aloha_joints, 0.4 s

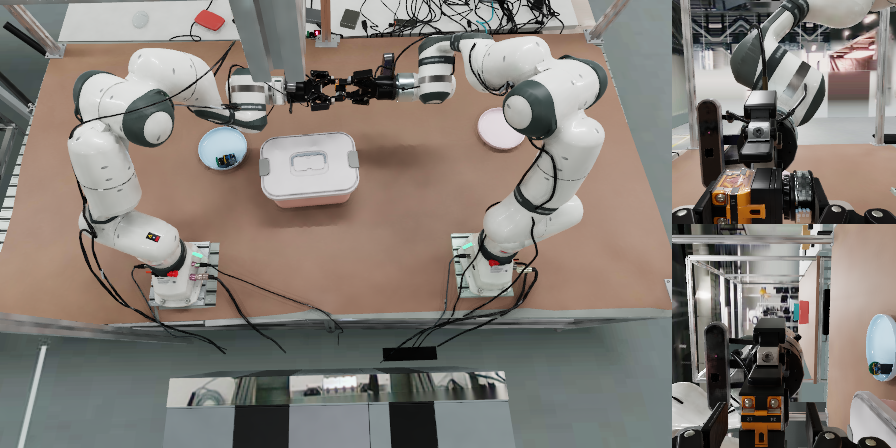R joints 13 18 14 -125 109 110 -57, 477 -43 301, 1 100 0, -1 0 -100, 58. L joints -21 25 -14 -115 -113 115 146, 472 -42 301, -1 -100 0, -100 1 0, 65. Camera -319 6 1259, 33 -1 -94, -4 -100 0
[-0.361, 0.431, -0.244, -2.014, -1.974, 2.008, 2.544, 0.73, 0.223, 0.315, 0.252, -2.176, 1.908, 1.912, -0.999, 0.65]

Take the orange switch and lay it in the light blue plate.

[-0.315, 0.375, -0.221, -2.096, -1.936, 1.955, 2.535, 0.29, 0.187, 0.283, 0.229, -2.223, 1.874, 1.869, -0.998, 0.79]
